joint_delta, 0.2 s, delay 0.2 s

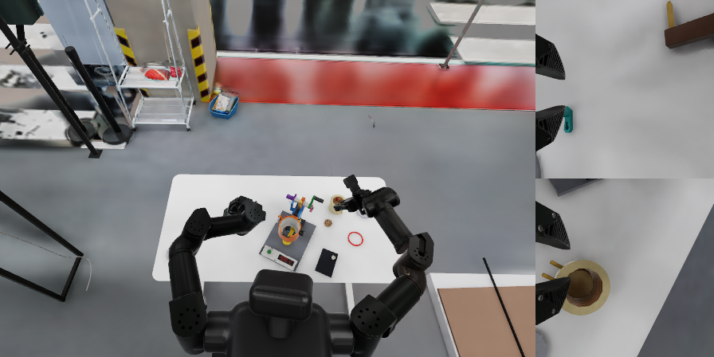R joints -76 -51 77 -71 -61 51 21, 615 -322 117, 42 27 -87, 54 -84 0, 35. L joints -83 20 -114 -78 -15 65 -78, 534 245 76, 11 50 -86, -99 8 -8, 32. Camera -109 45 1399, 56 -1 -83, 2 -100 2

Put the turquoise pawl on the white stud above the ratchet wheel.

R500500500500500500500501 L509457457574505506458501
